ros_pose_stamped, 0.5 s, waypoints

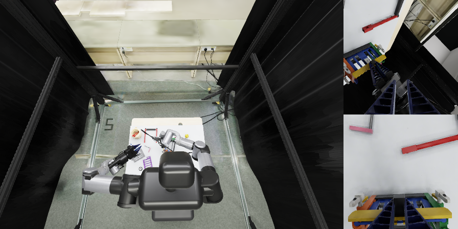R 350 68 94, 6 26 -96, 98 -22 0, 16. L 311 272 190, 67 -63 -38, 69 34 64, 19. Camera 40 -1 1440, 42 -1 -91, -2 -100 1
right_pose: {position: {x: 0.3505, y: 0.0681, z: 0.0937}, orientation: {x: -0.773, y: -0.621, z: -0.104, w: 0.083}}
right_gripper: {position: 0.0159}
left_pose: {position: {x: 0.3106, y: 0.2719, z: 0.1900}, orientation: {x: 0.574, y: 0.602, z: 0.005, w: 0.555}}
left_gripper: {position: 0.0193}

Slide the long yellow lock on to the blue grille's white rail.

right_pose: {position: {x: 0.3493, y: 0.0680, z: 0.0854}, orientation: {x: -0.773, y: -0.621, z: -0.102, w: 0.084}}
right_gripper: {position: 0.0000}
left_pose: {position: {x: 0.3106, y: 0.2720, z: 0.1900}, orientation: {x: 0.573, y: 0.603, z: 0.004, w: 0.555}}
left_gripper: {position: 0.0194}
